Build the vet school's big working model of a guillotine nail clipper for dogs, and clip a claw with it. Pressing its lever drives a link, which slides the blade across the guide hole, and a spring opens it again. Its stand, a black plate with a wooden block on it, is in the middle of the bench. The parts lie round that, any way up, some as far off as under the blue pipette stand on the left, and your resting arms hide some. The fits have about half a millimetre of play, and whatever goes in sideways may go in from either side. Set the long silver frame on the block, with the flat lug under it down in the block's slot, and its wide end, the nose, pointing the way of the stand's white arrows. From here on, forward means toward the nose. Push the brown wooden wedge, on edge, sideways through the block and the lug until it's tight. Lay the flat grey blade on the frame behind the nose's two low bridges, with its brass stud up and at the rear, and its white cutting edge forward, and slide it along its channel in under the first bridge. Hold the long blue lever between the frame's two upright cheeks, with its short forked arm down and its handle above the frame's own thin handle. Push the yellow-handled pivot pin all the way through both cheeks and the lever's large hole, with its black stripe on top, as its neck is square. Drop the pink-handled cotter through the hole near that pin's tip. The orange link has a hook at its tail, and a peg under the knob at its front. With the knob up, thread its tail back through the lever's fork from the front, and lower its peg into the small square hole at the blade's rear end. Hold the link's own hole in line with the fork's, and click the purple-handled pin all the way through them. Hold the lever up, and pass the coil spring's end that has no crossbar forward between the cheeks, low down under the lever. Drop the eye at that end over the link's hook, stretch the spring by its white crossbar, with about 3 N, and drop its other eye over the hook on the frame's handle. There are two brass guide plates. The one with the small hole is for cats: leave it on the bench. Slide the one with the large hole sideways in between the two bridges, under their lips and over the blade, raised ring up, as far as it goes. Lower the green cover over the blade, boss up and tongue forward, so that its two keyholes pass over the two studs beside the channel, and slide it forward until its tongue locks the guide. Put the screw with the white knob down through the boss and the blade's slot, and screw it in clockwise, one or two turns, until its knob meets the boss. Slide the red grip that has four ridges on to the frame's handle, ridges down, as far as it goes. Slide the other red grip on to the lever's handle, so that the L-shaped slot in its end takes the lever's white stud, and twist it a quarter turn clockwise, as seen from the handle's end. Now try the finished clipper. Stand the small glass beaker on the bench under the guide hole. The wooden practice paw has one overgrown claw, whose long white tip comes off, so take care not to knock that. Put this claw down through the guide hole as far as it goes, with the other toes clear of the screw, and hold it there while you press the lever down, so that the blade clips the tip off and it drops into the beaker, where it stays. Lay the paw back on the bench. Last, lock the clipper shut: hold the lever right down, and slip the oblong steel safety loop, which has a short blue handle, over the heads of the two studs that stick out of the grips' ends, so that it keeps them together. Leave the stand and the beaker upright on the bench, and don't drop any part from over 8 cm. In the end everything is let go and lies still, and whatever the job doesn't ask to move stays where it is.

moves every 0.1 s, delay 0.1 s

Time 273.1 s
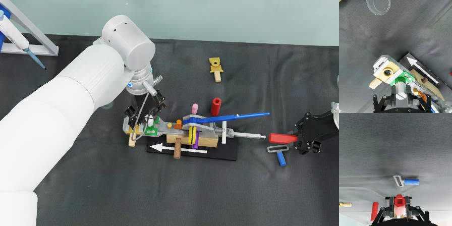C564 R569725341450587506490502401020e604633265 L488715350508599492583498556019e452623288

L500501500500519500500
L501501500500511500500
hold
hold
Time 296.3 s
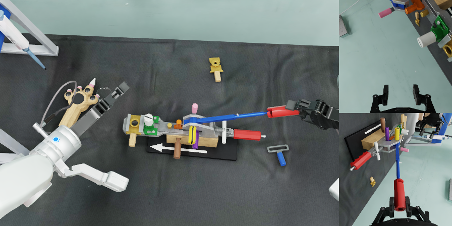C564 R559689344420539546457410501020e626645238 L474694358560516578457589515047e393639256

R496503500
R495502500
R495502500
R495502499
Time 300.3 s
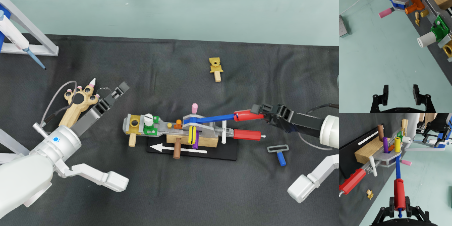C564 R544697345420540546457410504020e622649243 L474694358560516578457589515047e393639256

R500499499485507501500
R500498499485507501500
R500498499484507501500
R500498500484507501500
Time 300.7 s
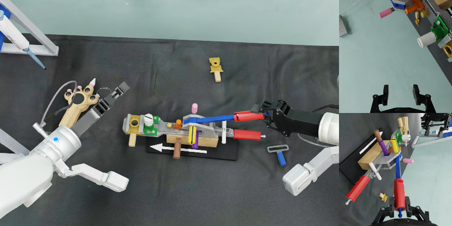C564 R544697345424548544462413530020e622648244 L474694358560516578457589515047e393639256

R500498500485507501500
R500499500485507501500
R500499501485507501500
R500499501485508501500
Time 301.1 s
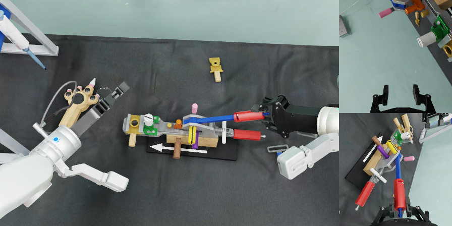C564 R544697345428557539468422554020e620646247 L474694358560516578457589515047e393639256

R500499501484508501500
R500498501484507501500
R500498501485507501500
R500498501485508501500
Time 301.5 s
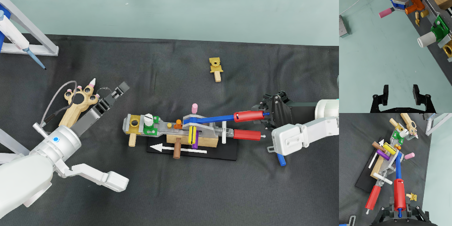C564 R544698344431565532477438575020e618644250 L474694358560516578457589515047e393639256

R500498501484508501500
R500498502484507501500
R500499502485507501500
R500499501485508501500
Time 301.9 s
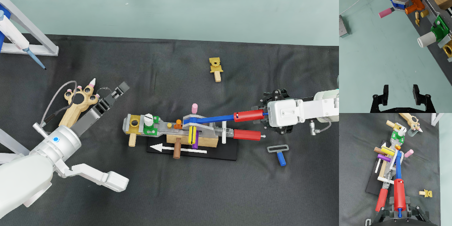C564 R544698344433570524487458590020e615643254 L474694358560516578457589515047e393639256

R500499501484508501500
R500498501484508501500
R500498502484508501500
R500499502484508501500
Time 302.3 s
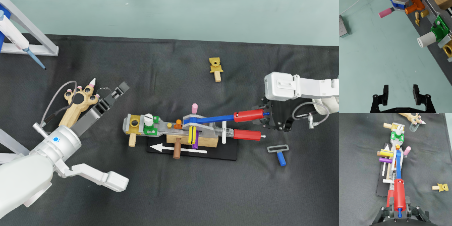C564 R544698344434574514499481598020e610642259 L474694358560516578457589515047e393639256

R500499501484508501500
R500499501484508501500
R500499502491504501500
R500499502e497494503
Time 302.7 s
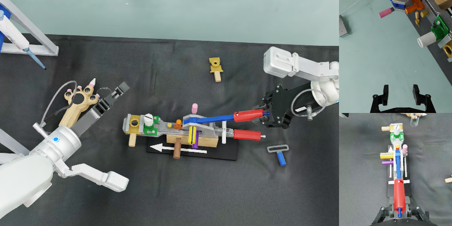C564 R544698344433575504510503599020e604641264 L474694358560516578457589515047e393639256

Re501494500
hold
hold
hold
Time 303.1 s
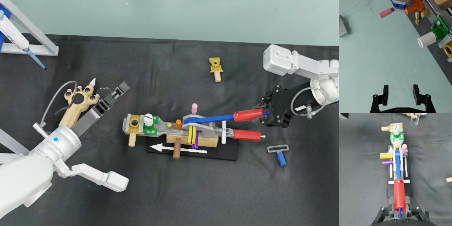C564 R544698344433574503510505599020e604640265 L474694358560516578457589515047e393639256

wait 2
L495503501494497496500
L491507501489493491500
L491507500488492489500
L492508498487492489500
L492508498488493489500
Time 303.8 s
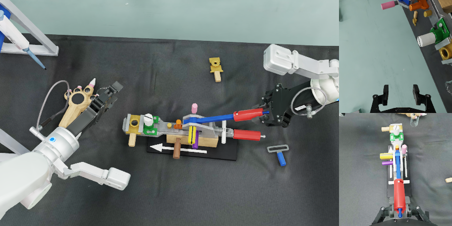C564 R544698344433574503510504599020e604640265 L470697358554521581468595496047e393639254

L493507498488493489500
L493508498488493489500
L494506498488493488500
L493508497488493488500
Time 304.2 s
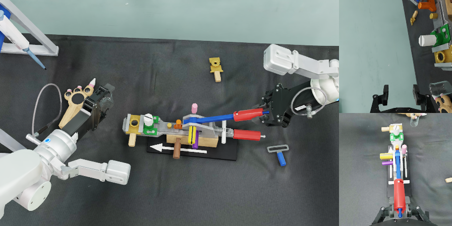C564 R544698344433574503510504599020e604640265 L466701358549529582489596473047e391639252

L494507497489494488500
L494507497489494488500
L494506497489493488500
L495506497489493487500
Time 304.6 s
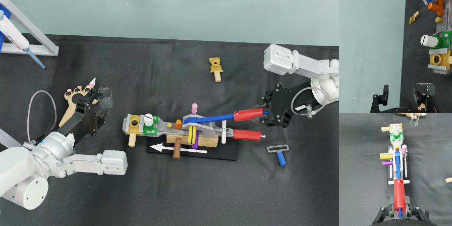C564 R544698344433574504510504599020e604640265 L464704357546534582507591458047e391640251

L495506497489494487500
L495505497490494487500
L494504498490494486500
L495505497490494486500
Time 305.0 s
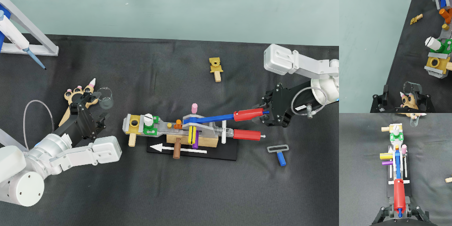C564 R544698344433574504510504599020e604640265 L462707355546538580529579446047e390640249

L493504498491493486500
L494504498491494486500
L494504499492494486500
L494503499492493485500e498507494
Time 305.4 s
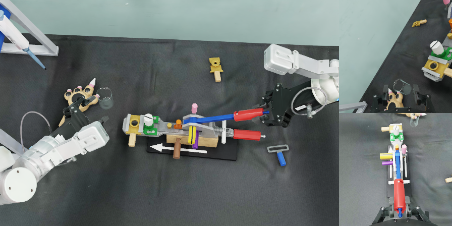C564 R544698344433574504510504599020e604640265 L459709354547540579550562439047e389641248

L495504499492493485500e498507494
L494503499493493485500
L494503499493493485500
L493502500494493485500
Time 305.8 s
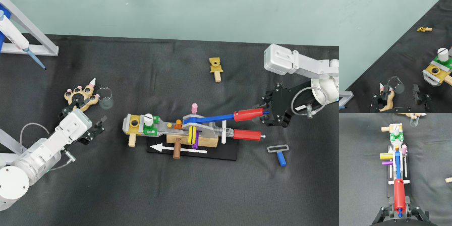C564 R544698344433574504510504599020e604640265 L458710354548538579568540439047e388643246

L493502500495493485500
L492502501495492484500
L492502501495492484500
L493504504495492485500
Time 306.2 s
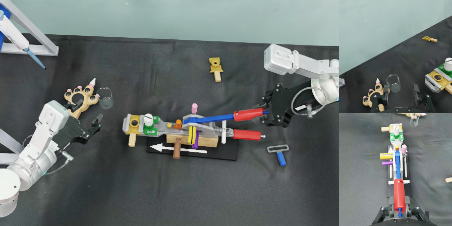C564 R544698344433574504510504599020e604640265 L455710354547534581582517445047e388644245

L493506506496492485500
L498513513498496491500
L500519517
L502516518
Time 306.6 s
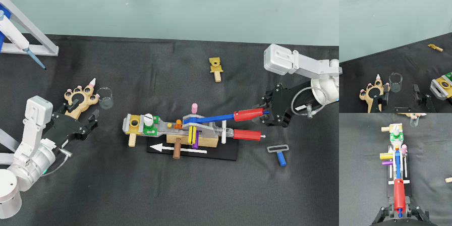C564 R544698344433574504510504599020e604640265 L452714358546530584588501452047e390647247

L502513515
L502510511
L502509507
L502508506
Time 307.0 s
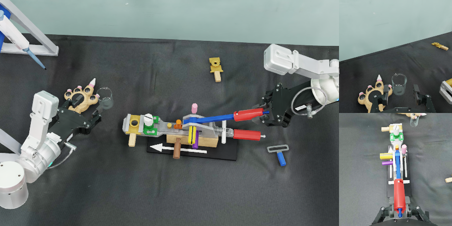C564 R544698344433574504510504599020e604640265 L453720363546530584588501452047e394652252

L503507505
L502506504
L502506503
L502507504
